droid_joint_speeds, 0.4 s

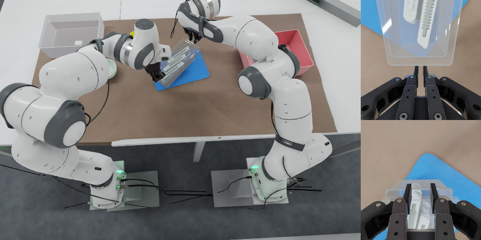R joints 21 44 7 -60 -4 104 70, 673 -63 97, -1 -1 -100, -66 -75 1, 28. L joints -16 -1 -19 -127 -1 125 10, 438 140 96, -4 1 -100, -66 -75 2, 12. Camera -156 20 1026, 37 0 -93, -4 -100 -2

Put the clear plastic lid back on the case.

[-0.01, 0.02, 0.00, 0.01, 0.00, 0.01, -0.01, 0.68, 0.00, 0.00, 0.00, -0.03, 0.00, 0.02, -0.01, 0.86]
